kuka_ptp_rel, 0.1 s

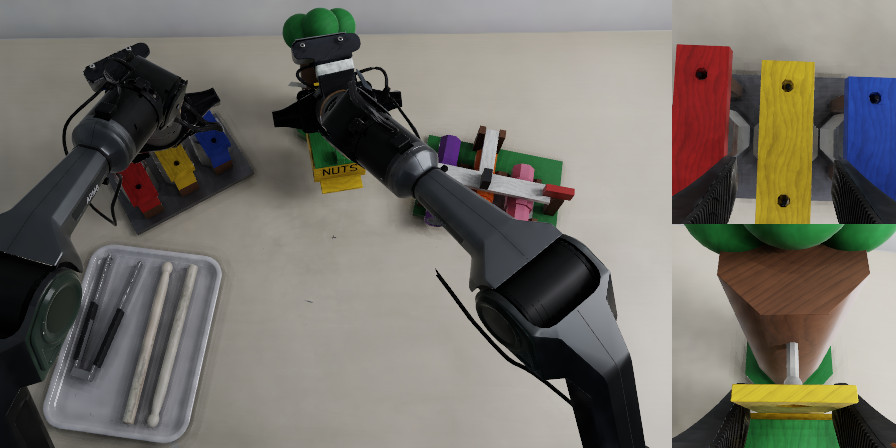R joints 40 131 -110 -27 41 43, 505 7 147, 66 12 -75, 18 -98 0, 44. L joints -15 115 -90 18 55 -56, 460 239 134, 34 21 -92, 53 -85 0, 51. Camera -2 1 856, 41 0 -91, 0 -100 0

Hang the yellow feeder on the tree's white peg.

R: GRIP(29.8)
L: GRIP(52.0)
